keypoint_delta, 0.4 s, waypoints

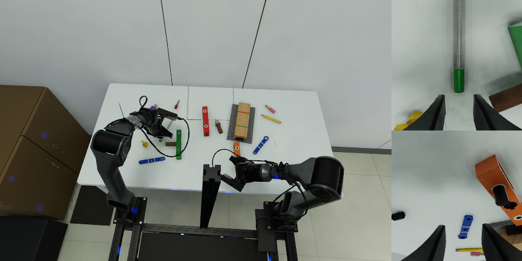R 224 930 350, 31 85 43, -82 1 57, 35. L -185 959 517, 4 100 9, 92 0 -39, 27. Camera 1016, -1 87 49, 100 1 0

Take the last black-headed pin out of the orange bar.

R501500484449506544421505489 L500500500504500498496500501
